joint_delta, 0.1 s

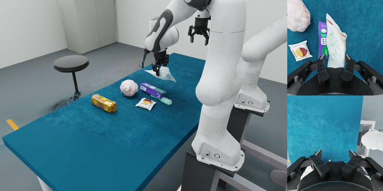R joints 0 -42 0 -154 0 111 46, 320 -250 305, -2 -1 -100, -100 0 2, 85. L joints -5 6 -25 -135 -13 144 -61, 444 -31 159, -2 -19 -98, -6 -98 19, 60. Camera -198 980 712, 52 -68 -52, -79 -61 0

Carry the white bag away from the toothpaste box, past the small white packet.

L503500497511486487516500
